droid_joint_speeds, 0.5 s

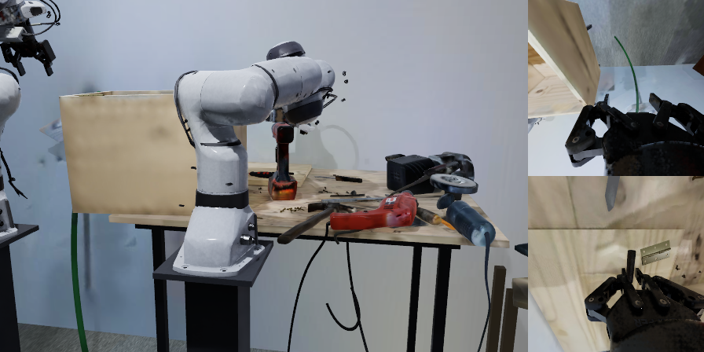R joints 146 -81 -109 -58 -67 97 -72, 746 -313 34, -10 5 -99, -99 1 10, 27. L joints -1 -63 11 -161 8 125 2, 347 362 374, 45 0 -89, 1 100 0, 88. Camera -1020 -593 389, 96 19 -21, 19 -98 0

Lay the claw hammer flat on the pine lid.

[-0.14, 0.11, 0.05, -0.17, 0.04, -0.04, 0.11, 0.69, 0.00, 0.00, 0.00, 0.00, 0.00, 0.00, 0.00, 0.00]
